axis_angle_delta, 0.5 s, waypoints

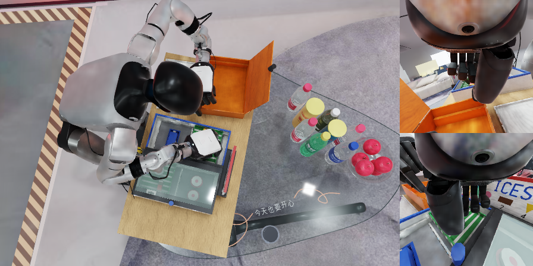R 210 -19 222, -3 8 -100, 78 63 3, 13, tips 6 99 210, -9 156 198, -14 78 131, -32 79 122, -52 87 115. L 181 111 271, -7 -34 -94, 15 93 -34, 41, tips -56 -89 194, -71 -179 185, -50 -79 119, -66 -79 108, -83 -83 96. Camera 234 -315 1457, -4 27 -96, 99 16 0

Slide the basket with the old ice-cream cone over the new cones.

right position: 1.4 -0.1 0.1; rotation: 0.15 -0.94 -0.32 1.5; gripper: 0.0; thumb: 0.0 0.0 0.0; index: 0.0 0.0 0.0; little: 0.0 0.0 0.0
left position: 0.0 0.0 0.0; rotation: -0.92 -0.24 -0.32 0.1; gripper: 4.1; thumb: 0.0 -0.1 0.0; index: 0.0 0.1 0.0; middle: 0.0 0.0 0.0; ring: 0.0 0.0 0.0; little: 0.0 0.0 0.0
